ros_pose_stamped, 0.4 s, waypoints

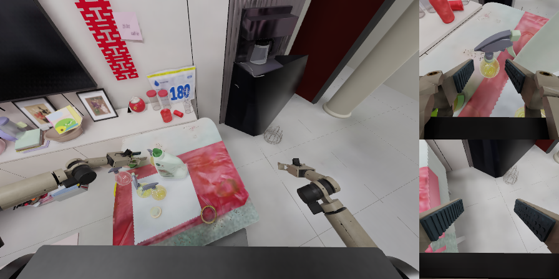R 545 -444 173, 65 -3 -76, -1 -100 4, 76. L 599 420 164, 56 -44 -71, -62 -79 0, 52. Base. Camera 173 0 896, 60 0 -80, 1 -100 0
right_pose: {position: {x: 0.5451, y: -0.4443, z: 0.1727}, orientation: {x: 0.937, y: 0.003, z: 0.349, w: 0.019}}
right_gripper: {position: 0.0756}
left_pose: {position: {x: 0.5991, y: 0.4202, z: 0.1637}, orientation: {x: 0.873, y: -0.302, z: 0.363, w: 0.125}}
left_gripper: {position: 0.0519}
base: {forward: 0.0000, left: 0.0000, turn_left: 0.000}

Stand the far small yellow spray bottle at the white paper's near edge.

right_pose: {position: {x: 0.5450, y: -0.4444, z: 0.1728}, orientation: {x: 0.937, y: 0.003, z: 0.349, w: 0.019}}
left_pose: {position: {x: 0.6121, y: 0.4109, z: 0.1472}, orientation: {x: 0.873, y: -0.301, z: 0.363, w: 0.125}}
left_gripper: {position: 0.0461}
base: {forward: 0.0000, left: 0.0000, turn_left: -0.001}
